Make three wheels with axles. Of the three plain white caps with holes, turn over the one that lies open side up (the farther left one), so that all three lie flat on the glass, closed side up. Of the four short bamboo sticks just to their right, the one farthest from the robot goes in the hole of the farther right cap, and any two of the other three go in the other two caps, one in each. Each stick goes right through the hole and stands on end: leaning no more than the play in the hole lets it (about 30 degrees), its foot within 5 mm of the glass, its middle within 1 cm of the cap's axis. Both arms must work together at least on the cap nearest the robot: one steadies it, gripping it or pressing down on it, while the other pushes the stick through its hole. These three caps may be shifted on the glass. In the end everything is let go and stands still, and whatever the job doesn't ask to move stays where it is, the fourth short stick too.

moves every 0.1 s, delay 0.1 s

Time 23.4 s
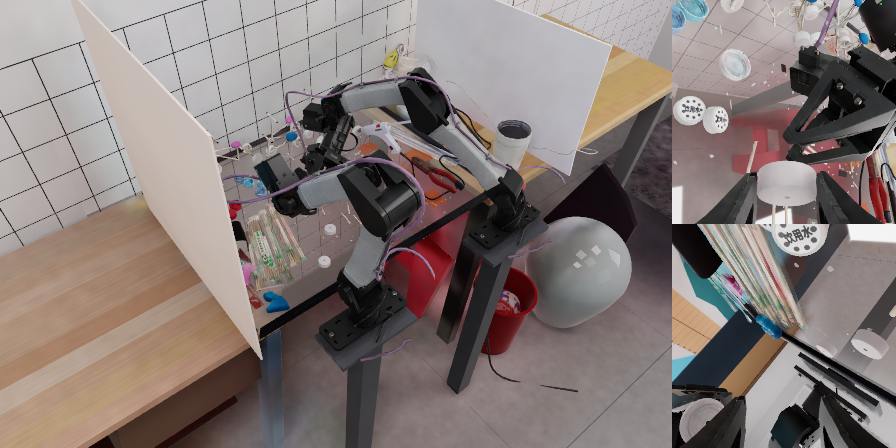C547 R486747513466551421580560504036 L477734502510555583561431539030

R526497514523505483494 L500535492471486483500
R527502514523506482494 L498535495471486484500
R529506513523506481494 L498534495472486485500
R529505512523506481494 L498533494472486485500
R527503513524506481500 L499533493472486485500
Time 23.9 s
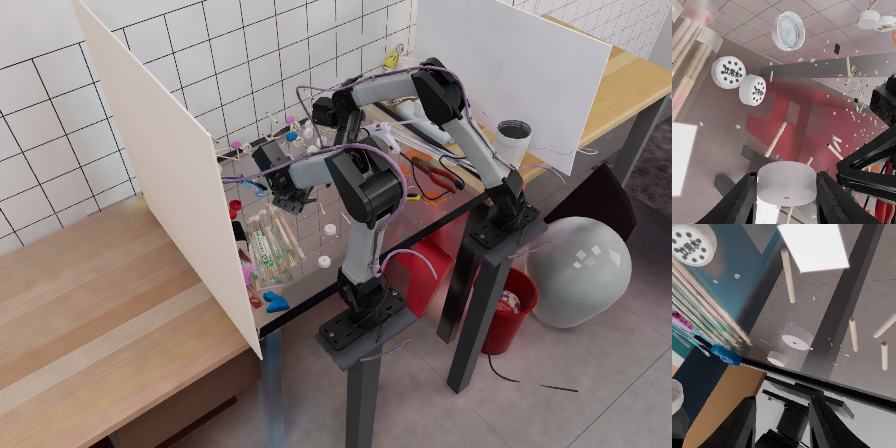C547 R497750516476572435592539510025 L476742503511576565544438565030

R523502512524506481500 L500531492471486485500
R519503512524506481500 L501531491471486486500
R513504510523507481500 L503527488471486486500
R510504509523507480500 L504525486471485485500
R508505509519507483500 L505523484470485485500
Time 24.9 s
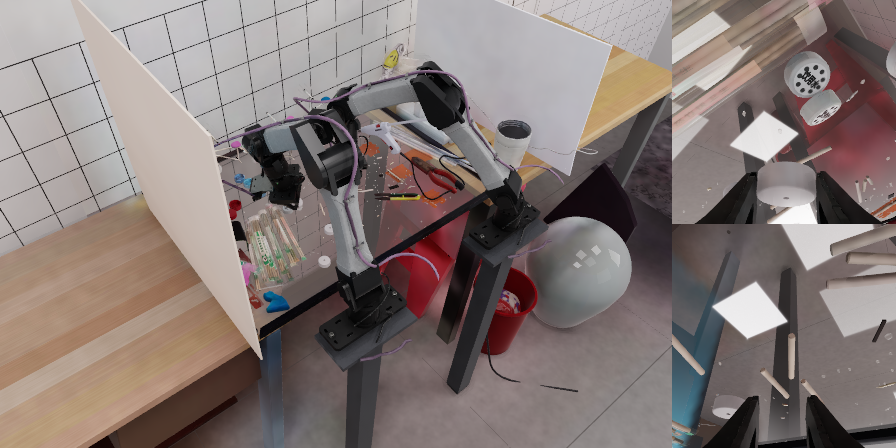C547 R505760518501593464600502509023 L472753507523595522509475596030

R501504505505501497500 L512516477472489486500
R502502504505501497500 L510519481476491489500
R501501504505501498500 L511520480481493492500
R501500504505501498500 L513519478485496494500
R502500504505501498500 L512518481488497495500
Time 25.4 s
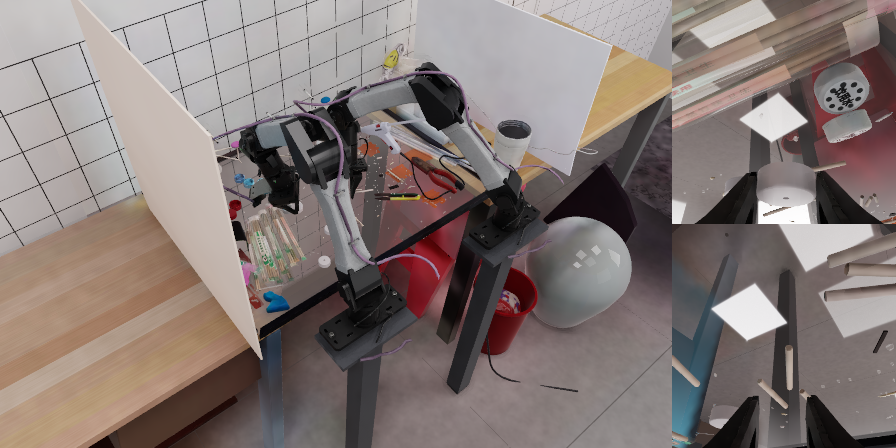C547 R505761518502593464600502509023 L472757506530595509499491600030

R502500503505501497500 L511521481488498495500
R503500503505501497500 L511523481489498495500
R503500503505501497500 L510522483489498495500
R503500503504501497500 L510518484490498496500
R503500503504501497500 L509515485491498496500
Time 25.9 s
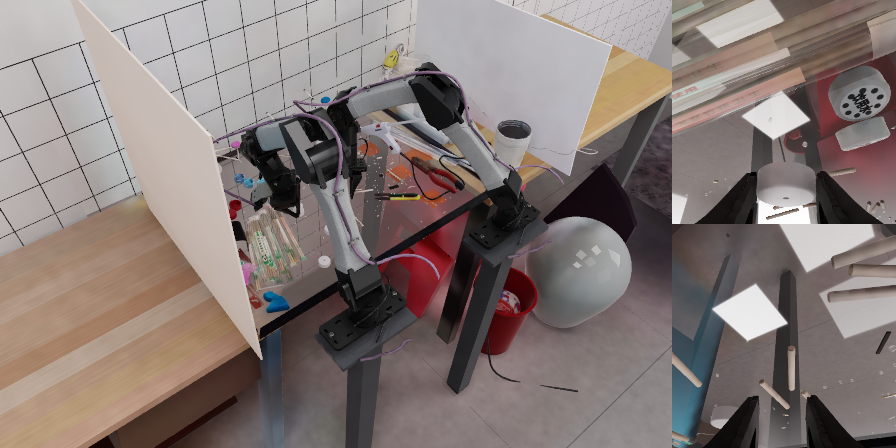C547 R505761518501593464600502509023 L473759505531595507498493600030

R503500503504501497500 L509514485491498497500
R503500504505501497500 L509514485491498497500
R503500504505501497500 L509514485491498496500
R503499503504501497500 L509513485491498496500
R502499502503501498500 L509513485491498496500
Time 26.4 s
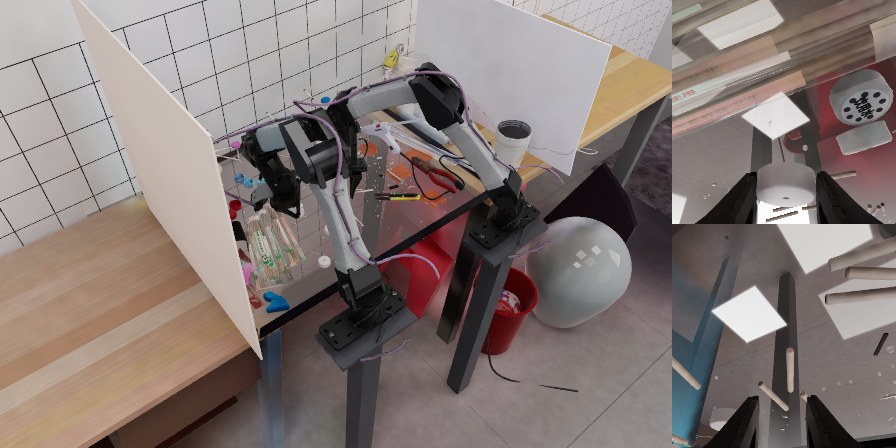C547 R505762519502594465600501508023 L473760505531595507498493600030

R502499502503501498500 L509513485491498496500
R502499502503501498500 L509513485491498496500
R502499502503501498500 L509513485491499496500
R502499502503501498500 L508511486491499497500
R502499502503501498500 L507508488493499498500
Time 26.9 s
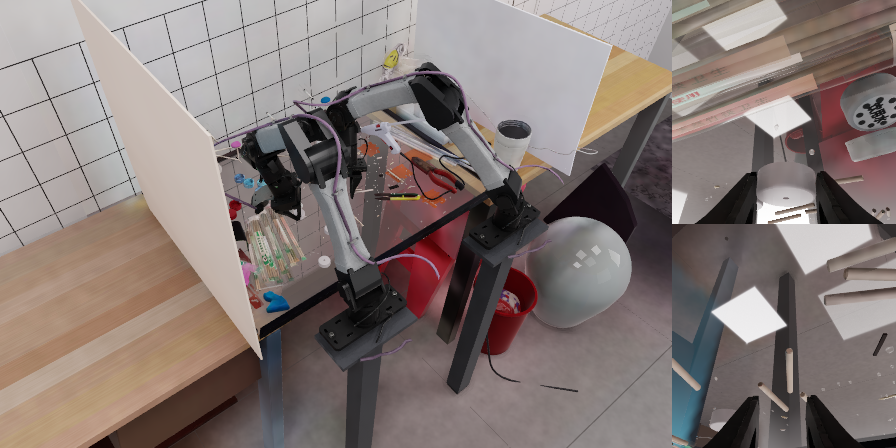C547 R505762519502594466600501508023 L474761504532595506497495600030

R502499502502501498500 L505504490494499498500
R501498501 L505503491495500498500
R501498501 L504502492495500498500
R501498500 L504502492496500498500
R501498500 L504502492496500498500
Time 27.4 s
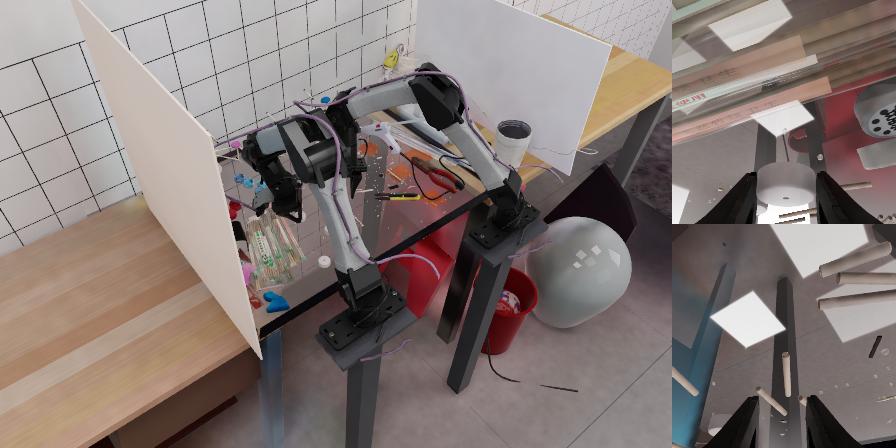C547 R506762519503595468600499507023 L474762503533594503497497600030

R501498500 L504503492496500498500
R501498500 L504503492496500498500
R501498500 L504502492496500499500
R501498500 L504502492496500498500
R500498500 L504502492496500498500
R500498500 L504502492496500498500
R499498500 L504502492496500498500
R499498500 L504502492496500498500
R498498501 L504503493496500499500
R498498501 L503503494497500499500
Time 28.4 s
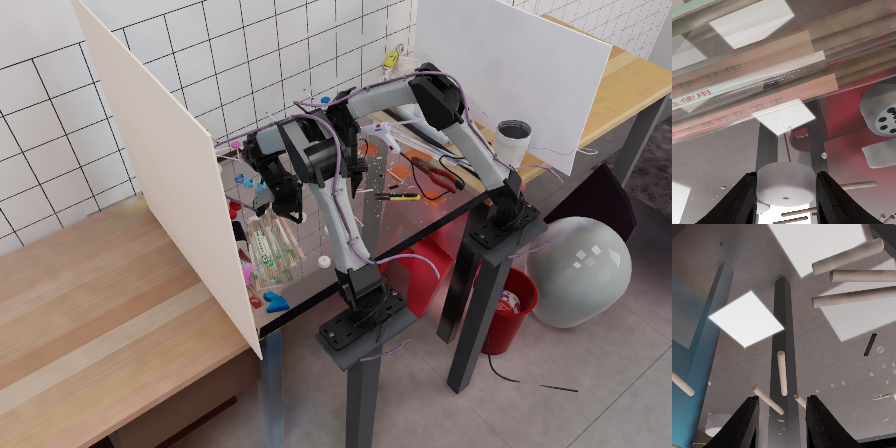C547 R506762519504594467600498507023 L475762503533594502497499600030

R498498501 L502502496
R498498501 L502502497
R498498501 L501502498
R498498501 L501502498
R498499501 L501501498
R498499500 L501501498
R498499501 L501501498
R498499501 L501503498
R498499501 L501506498
L501508499
L500509500
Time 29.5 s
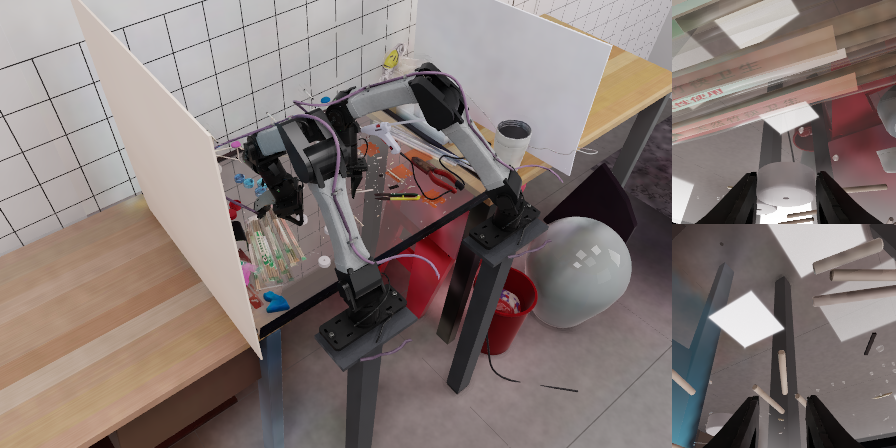C547 R506762519504594467600498507023 L475763501534594500497501600030

L499509501
L498509503
L498509503
L497509504
L497509504
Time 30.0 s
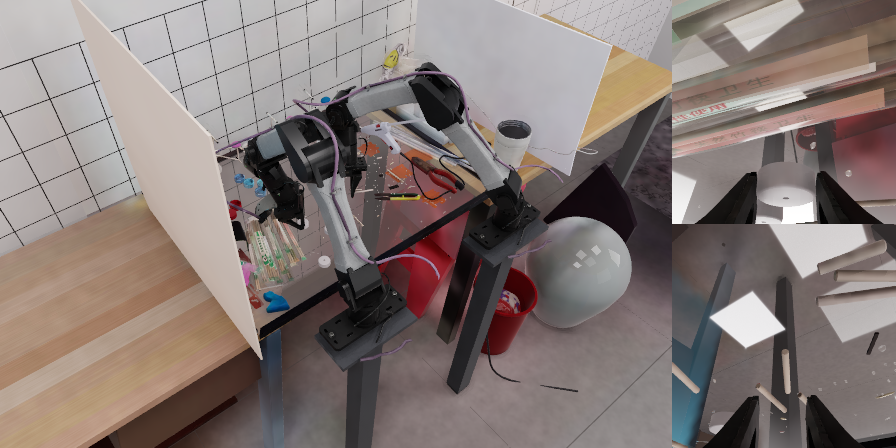C547 R506761519503595468600499507023 L476766500535594499497502600030

L497509504
L497510504
L497510504
L500500500500500500500
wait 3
R501503499500498500500
R502505499
R503507499500497500500
R503509499500496500500
R504512499500495501500
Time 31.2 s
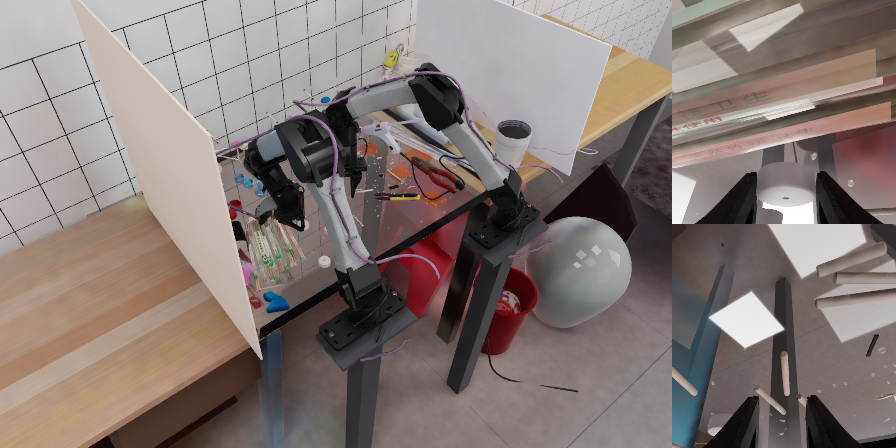C547 R506762519504595468600499508023 L476767500535594499497502600030

R504513499500495500500
R504513498500495501500
R503513499501496501500
R502511499500496501500
R501510499500497501500
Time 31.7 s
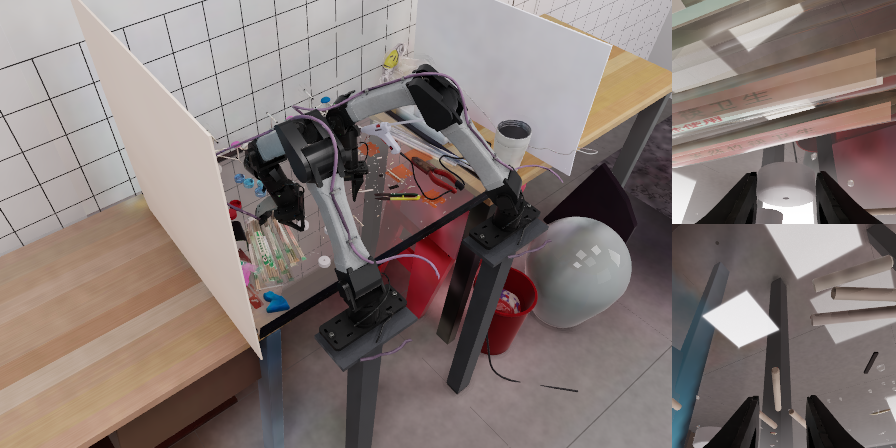C547 R507765519505594468599498511023 L476767500535594499497502600030

R500510499500497501500
R500511499
R501512499
R501513498
R501513498
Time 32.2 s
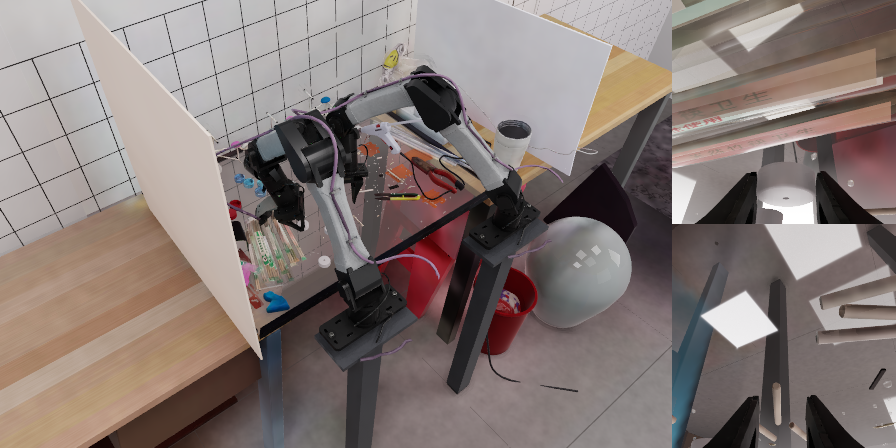C547 R507767519506595468599498512023 L476767500535594499497502600030

R501513498
R500500500500500500500
hold
R500499500
hold
R500499500500500500495
R500500500500500500495
R501500500500500500492
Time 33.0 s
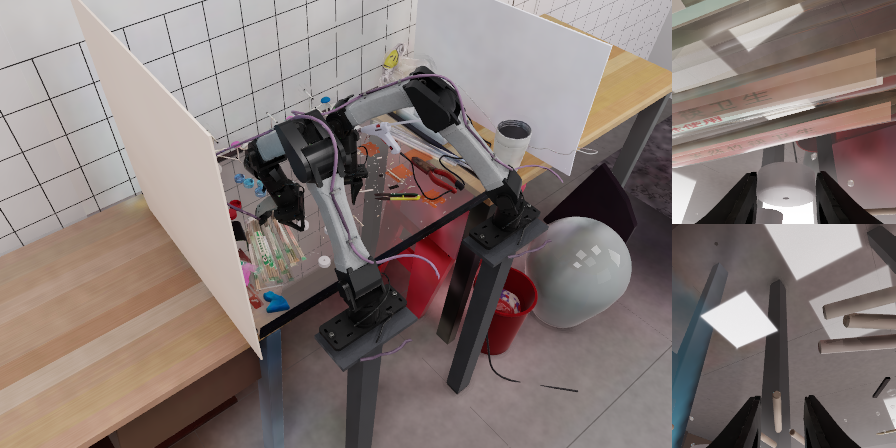C547 R507768519506595468599498512020 L476767500535594499497502600030

R501500500500500500492
R501500500500500500493
R500500500500500500494
R501500500500500500495
R501500500500500500495
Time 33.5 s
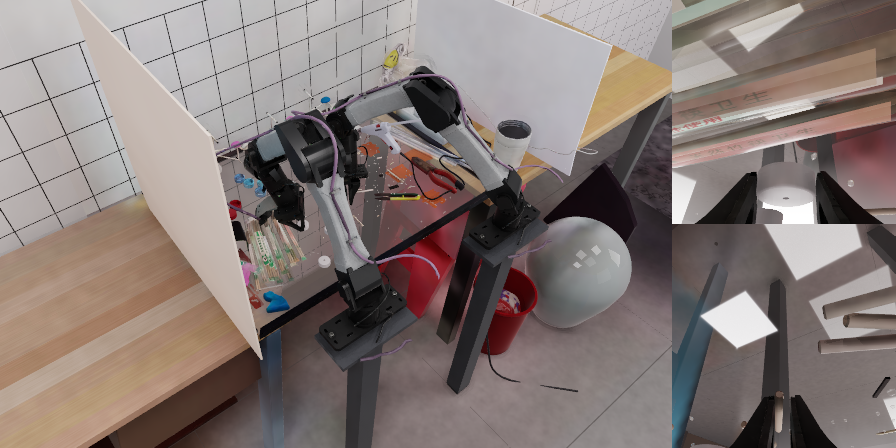C547 R507768519506595468599498512006 L476767500535594499497502600030

hold
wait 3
R501491500500500500506
R500482500
R500477500504495504500
R498472501508491510500
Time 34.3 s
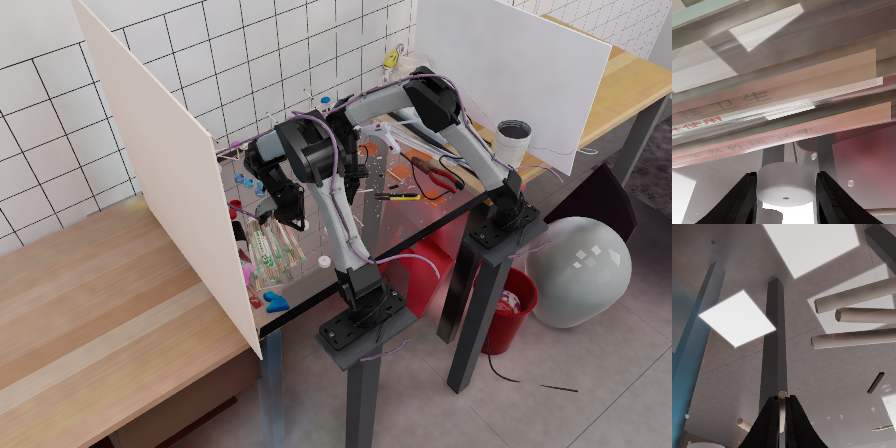C547 R508767519507594468599497512003 L476767500535594499497502600030

R496470500511486515500
R493468500513483519500
R487471499515482522500
R485475498516481522500
R482479496516481522500
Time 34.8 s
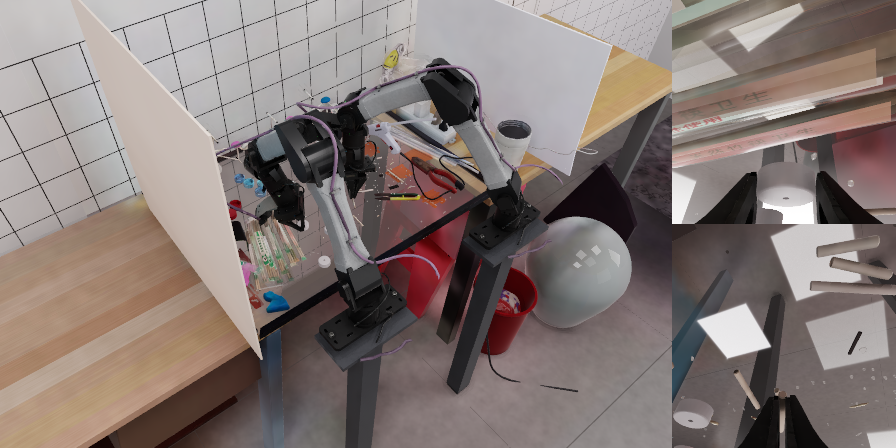C547 R509759517499598479596507527003 L476767500535594499497502600030

R479480495516481523500
R477480495516481524500
R477480494516481524500
R475478494517481525500
R474477494517481525500
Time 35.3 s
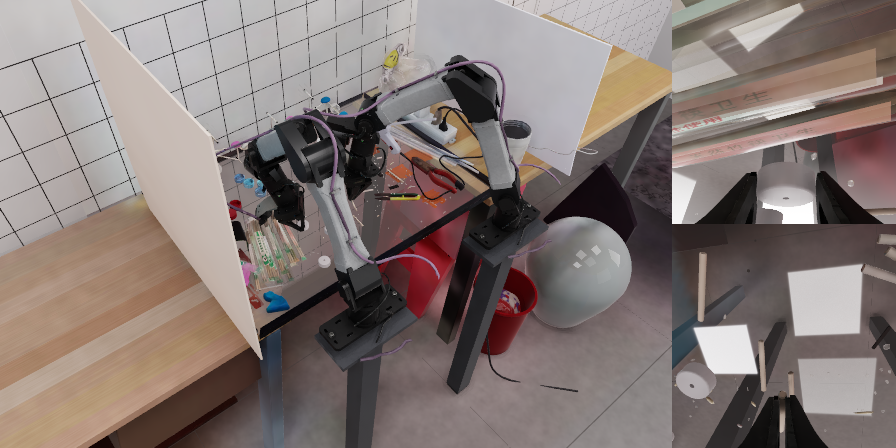C547 R508756512484598492585518550003 L476767500535594499497502600030

R473476494517481525500
R473475494516482526500
R473474494516482526500
R473473493516482526500
R471471492517481527500
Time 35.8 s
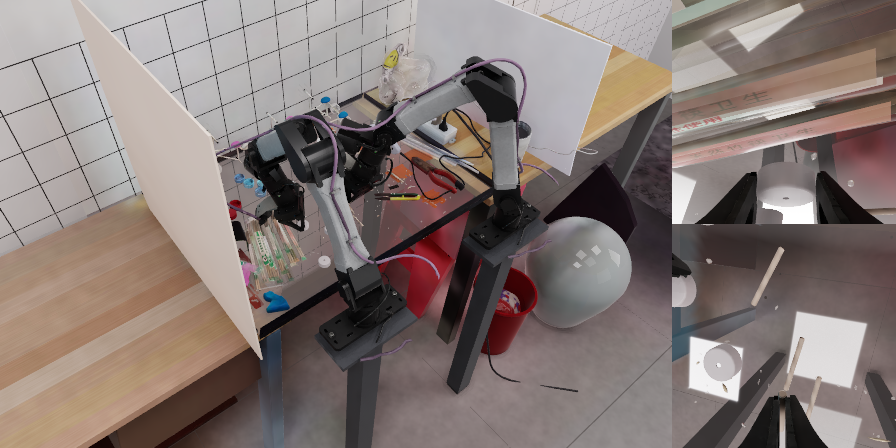C547 R505754508465594502567523571003 L476767500535594499497502600030

R471470491517481527500
R472469491517481528500
R471468491516481528500
R471468492516482528500
R470469492516482529500
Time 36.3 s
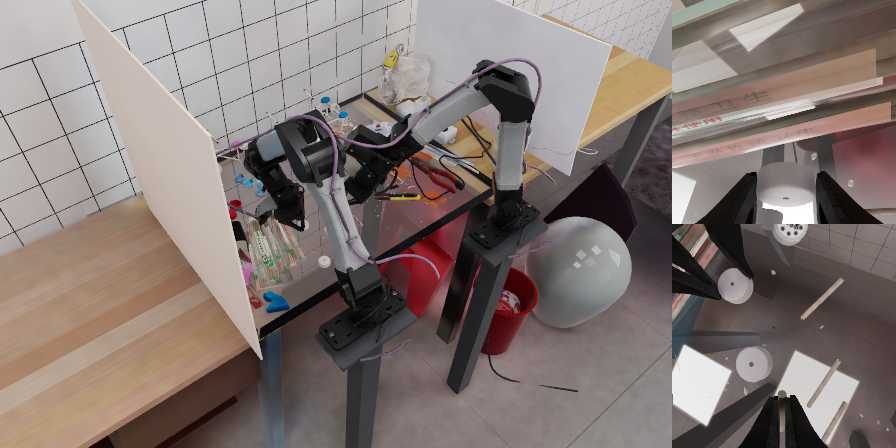C547 R502752503446584506544522587003 L476767500535594499497502600030

R472471493516481529500
R473472495516481530500
R473471497516480530500
R472471497515480531500
R473472497515479531500
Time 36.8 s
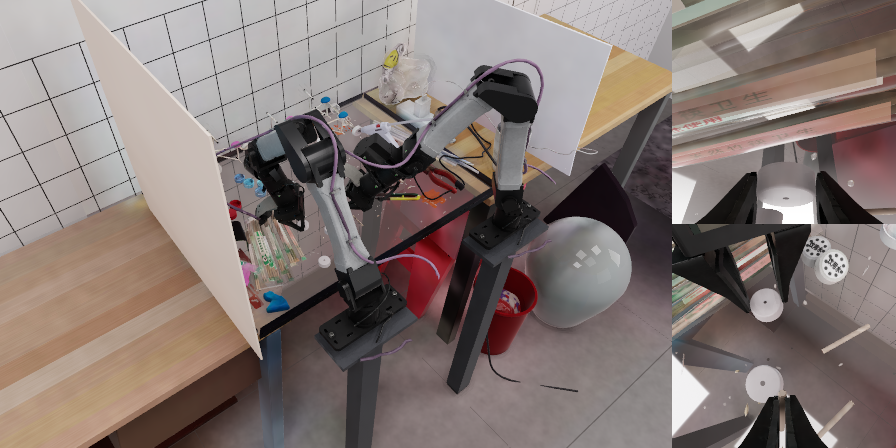C547 R498752501430571506520512597003 L476767500535594499497502600030

R475477497515479530500
R477480498511484524500
R477479497507489520500
R478477497504493517500
R480479498503495514500
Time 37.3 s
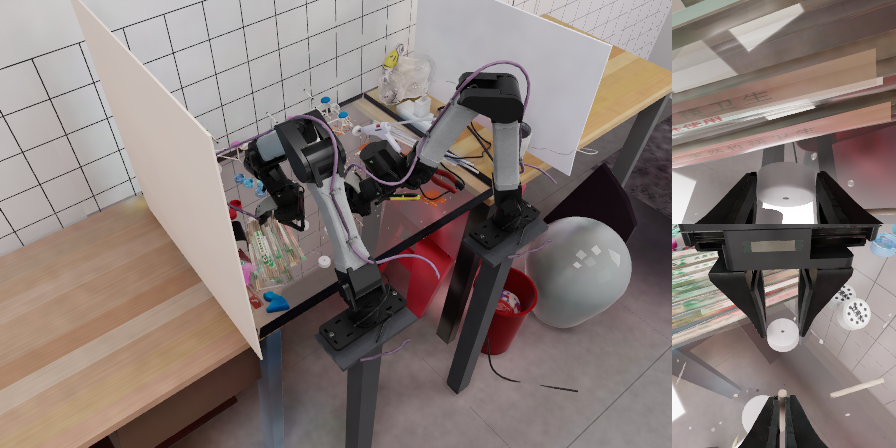C547 R494753500418557500502502600003 L476767500535594499497502600030

R481482498502496512500
R481483498501497511500
R481481499501497511500
R483479499501497511500
R485477499501497511500
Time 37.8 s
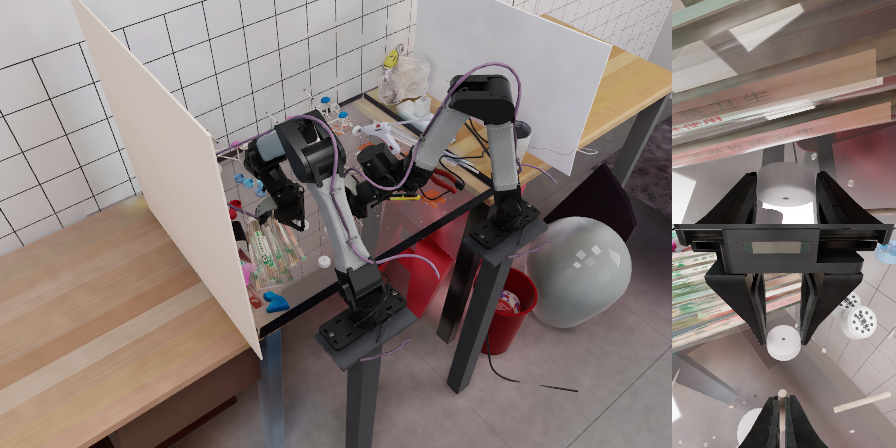C547 R492755500417556500500501600003 L476767500535594499497502600030

R486477499501497511500
R487478499501497510500
R487478499501498510500
R487478498501498510500
R487478499500498510500
R487478500500498510500
R487478500500498510500
R487478499500498510500
R487478499500498510500
R487478499500498510500
R487478500500498510500
R487478500500498510500
R488480499501498509500
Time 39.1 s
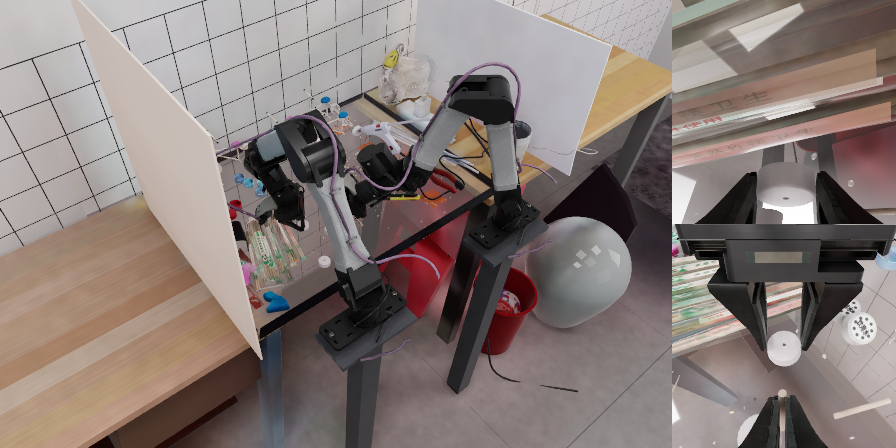C547 R491754500416555499500501600003 L476767500535594499497502600030

R490483499501498508500
R491483499501498508500
R491484500501498508500
R491484499500498508500
R491484499500498507500
R492485499500498507500
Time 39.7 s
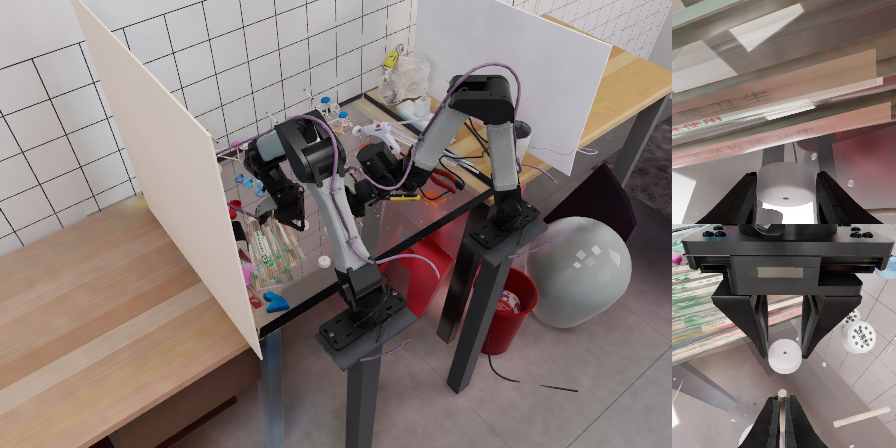C547 R490753500415553499499501600003 L476767500535594499497502600030

R492485499501498507500
R492485499501499507500
R492486499501499507500
R492485500501499507500
R483487501501499506500
R473489501501499506500
R468490500501499505500
R471494500500499504500
R479495499
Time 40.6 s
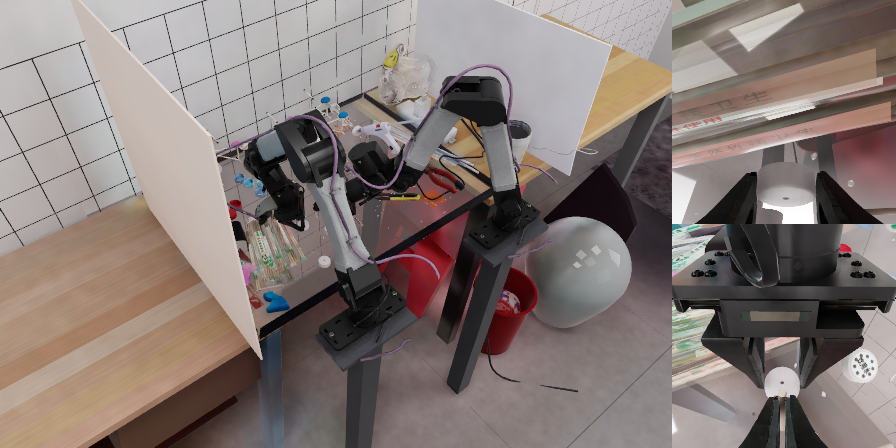C547 R483752501414551499499501600003 L476767500535594499497502600030

R483496498
R486496497
R486496497500499503500
R489497496501499503500
R491498496501499503500
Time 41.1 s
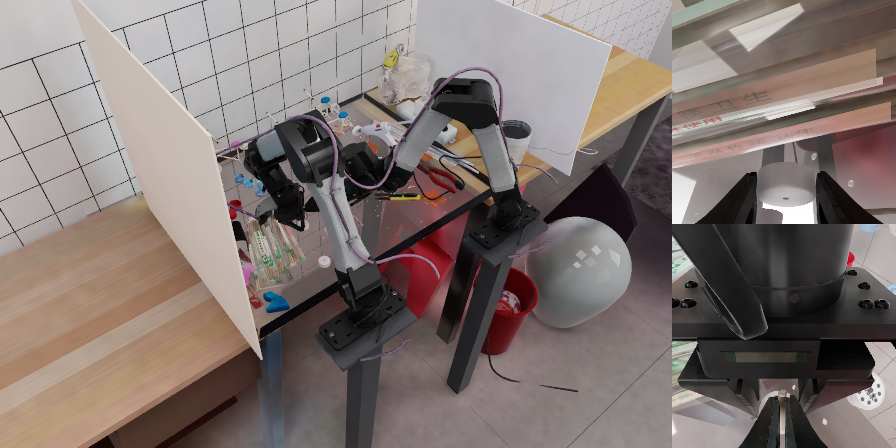C547 R478753501414552499499501600003 L476767500535594499497502600030

R493499496501500503500
R494499497500500504500
R493497498500500505500
R493495499501500506500
R492494499501500506500
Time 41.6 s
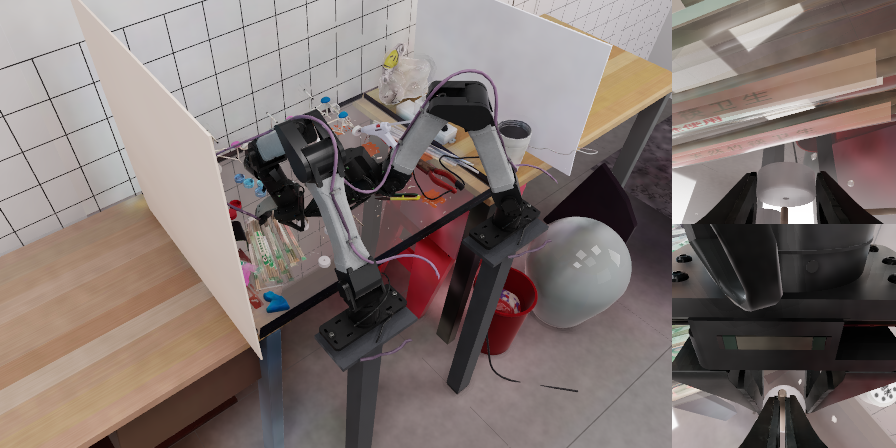C547 R478757500415553498498501600003 L476767500535594499497502600030

R493496498500500505500
R494496498500500505500
R495496498500500504500
R496496498500500504500
R496497498500500503500
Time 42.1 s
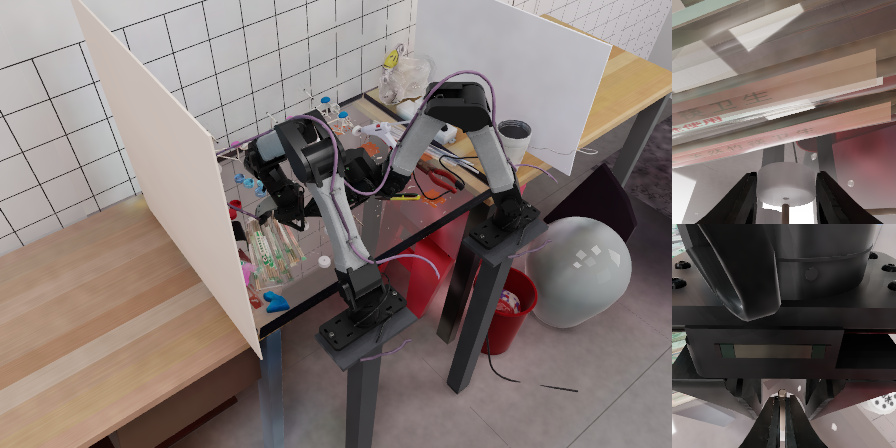C547 R477757500414551498498501600003 L476767500535594499497502600030

R496497498500500503500
R496496498500500503500
R496496498500500503500
R496496498500500503500
R496496498500500503500
R497496498500500503500
R497497498
R497497499
R498496499
R498497500
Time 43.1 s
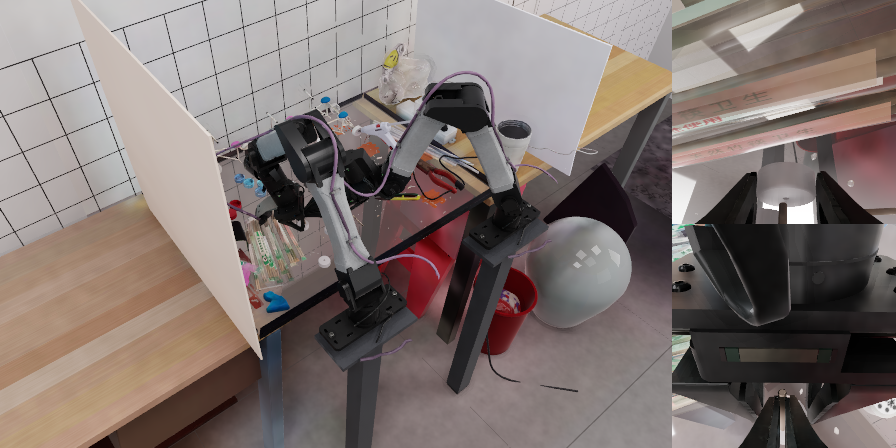C547 R477757500414551498498500600003 L476767500535594499497502600030

R498497500
R498497500
R498497500
R498497500
R498497499
R499497499
R499497500
R499497500
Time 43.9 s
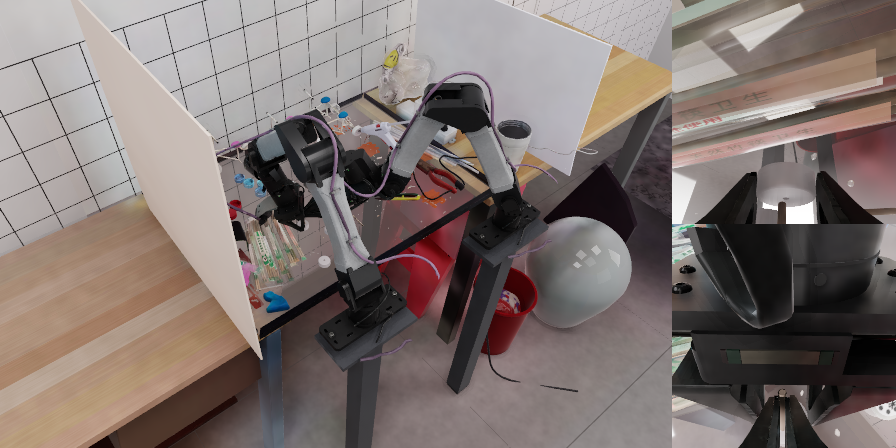C547 R477757500413550498498500600003 L476767500535594499497502600030

R499497500
R499497500
R499497500
R499497500501499501500
R499497500502499501500
R499498500504498501500
R499498500505498501500
R499499500505498501500
R499500500504498501500
R499501501503498501500
R499502501503498501500
R499503501
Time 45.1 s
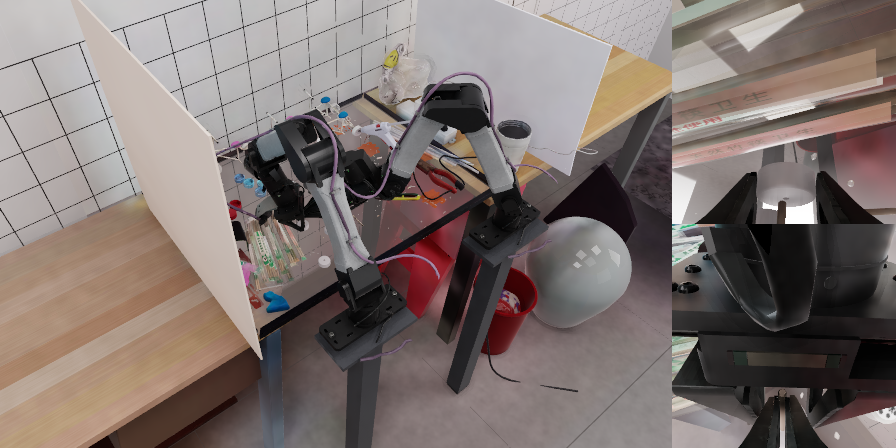C547 R476757500413549498497498600003 L476767500535594499497502600030

R499504501
R499505501
R499506501
R499507501
R499506501
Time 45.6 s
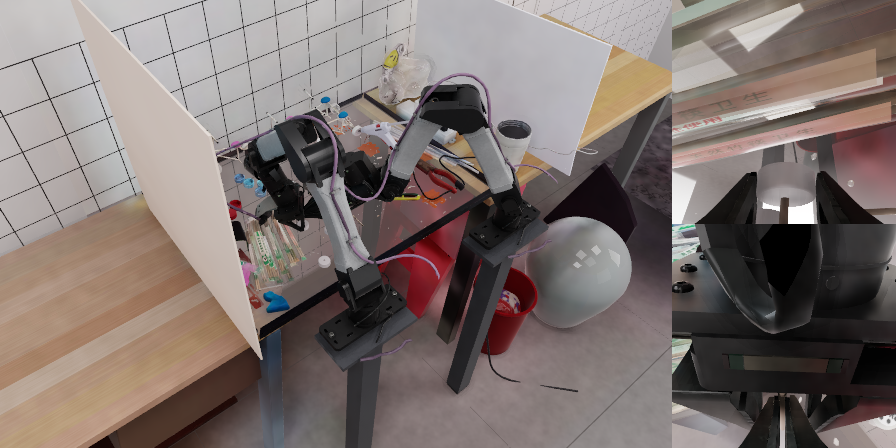C547 R476758500413548498497497600003 L476767500535594499497502600030

R499502501
hold
R499498501
R499498501
R499498501
R499498501
R499498501
R499498501
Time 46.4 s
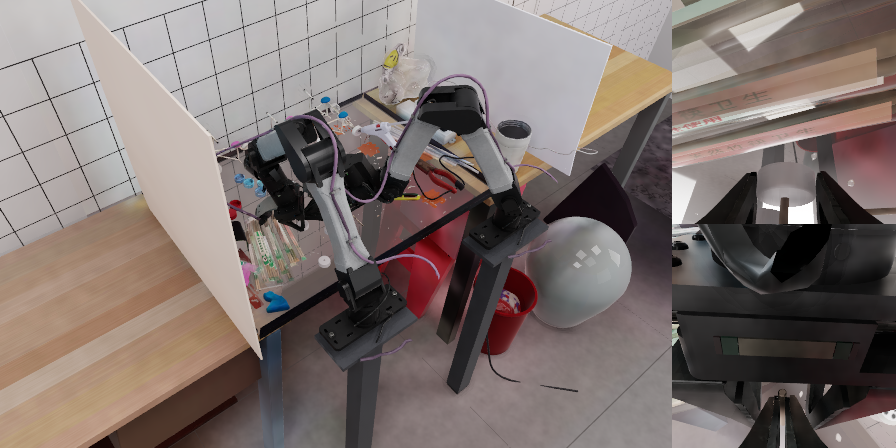C547 R476759500413549499496496600003 L476767500535594499497502600030

R499499501
hold
hold
hold
R500500500498500503500
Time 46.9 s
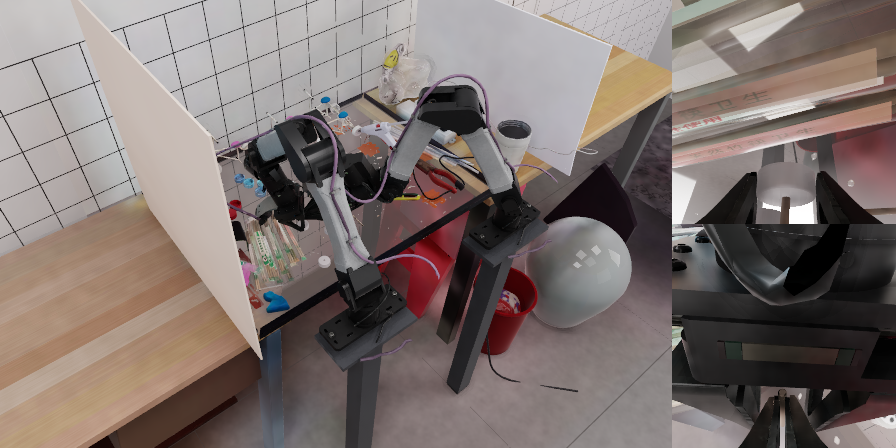C547 R476759500413549499496495600003 L476767500535594499497502600030

R501501500497500506500
R502501499496500509500
R502501498495499511500
R502499499494500511500
R503500499493500511500
R502500499494500508514 L501500500500500500515
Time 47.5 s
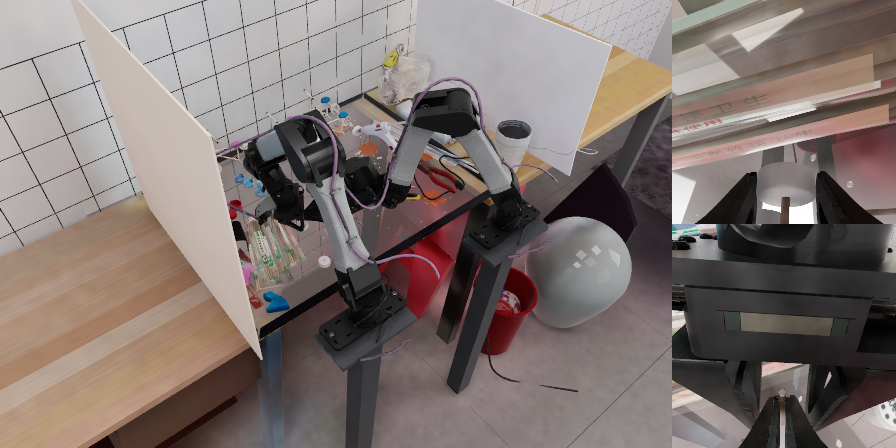C547 R476759500409541497495496600003 L476767500535594499497502600030

R502499498495500505509 L501500500500500500515
R503499498496500503505 L501499500500500500510
R503497499497500502500
R504500499
R504502500
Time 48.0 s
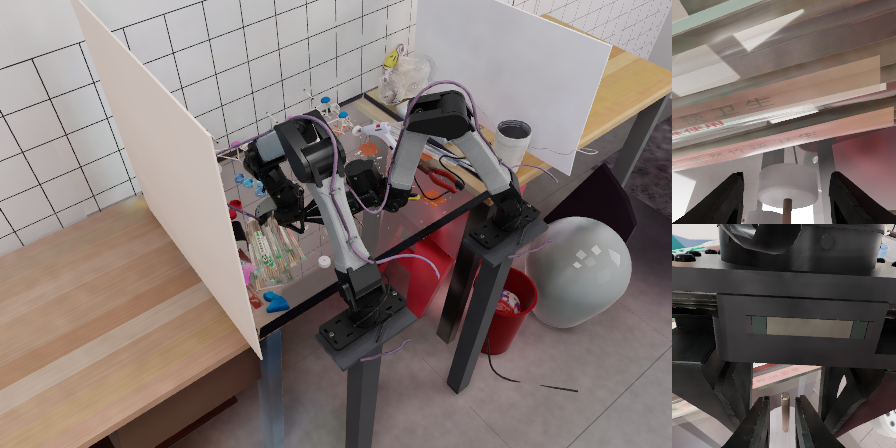C547 R475759500407535496495498600013 L476767500535594499497502600043

R504502500
R516500501498501495500 L496488501
R528498501498501489500 L491477500
R532495501503496486500 L484465499500498500500
R528487502508492487500 L479455498501497500500
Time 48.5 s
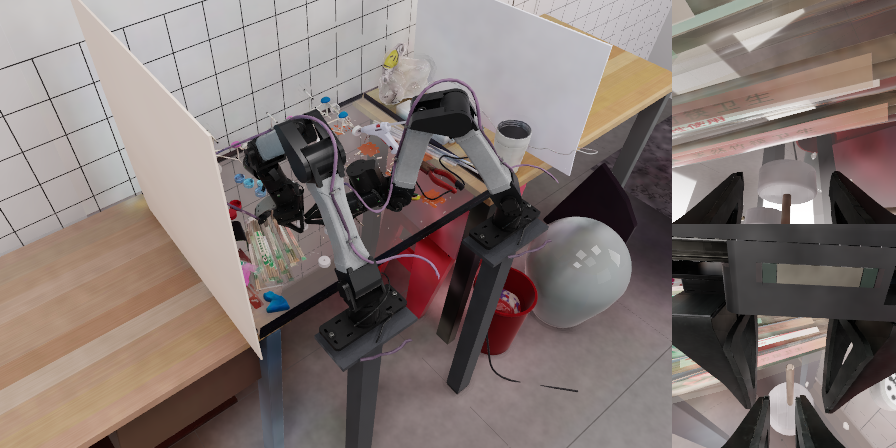C547 R479760499409541495494499600013 L475766501535594499497503600044

R524488503513487487500 L484458485500496500500
R527498502515484484500 L493462472500495499500
R528504503516482482510 L505469464500495499500
R526503504516480483510 L511475461500495500500
R523498506516480484507 L512481463501495500500
